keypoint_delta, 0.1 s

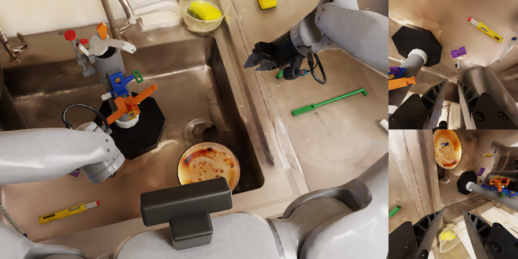R 144 824 572, -60 79 11, -79 -57 -21, 37. L -280 895 399, -36 83 44, -73 5 -69, 22. Camera 1115, 0 90 44, 100 0 0

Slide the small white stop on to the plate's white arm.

R500500500497498499504503501 L495500500497501497503500503
